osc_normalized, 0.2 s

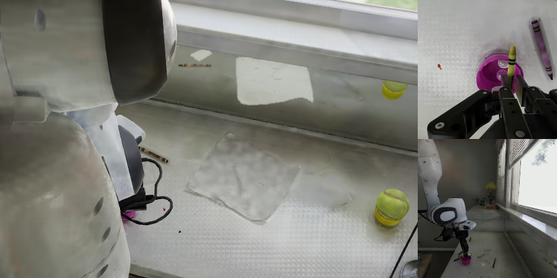R 368 91 50, 17 2 -99, -19 98 -1, 13. Camera -192 -139 873, 67 4 -74, 6 -100 0

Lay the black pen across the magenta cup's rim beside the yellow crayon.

[-0.001, -0.003, 0.000, 0.003, -0.001, -0.005, 0.51]
